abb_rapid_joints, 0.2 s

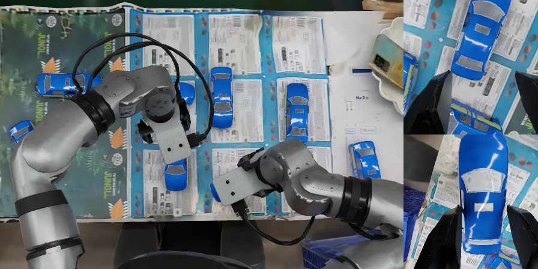R joints -58 -68 64 -44 8 47 64, 172 -107 98, -11 20 -97, 90 43 -1, 40. L joints -92 35 -99 26 -13 -27 -70, 253 41 74, -29 -8 -95, -36 93 3, 59. Camera 150 3 865, 13 -3 -99, 1 -100 3
T_ROB_R: MoveAbsJ [-58.0,-68.1,63.7,-44.4,8.1,47.2,63.5], vmax, fine, tool0;
T_ROB_R: g_MoveTo 40.5;
T_ROB_L: MoveAbsJ [-91.6,35.0,-99.5,25.6,-13.3,-26.5,-70.2], vmax, fine, tool0;
T_ROB_L: g_MoveTo 58.9;

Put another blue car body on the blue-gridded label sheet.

T_ROB_R: MoveAbsJ [-61.4,-65.0,66.4,-39.7,5.1,40.1,67.0], vmax, fine, tool0;
T_ROB_R: g_MoveTo 34.3;
T_ROB_L: MoveAbsJ [-91.3,35.9,-98.7,26.7,-15.6,-21.1,-69.2], vmax, fine, tool0;
T_ROB_L: g_MoveTo 60.0;
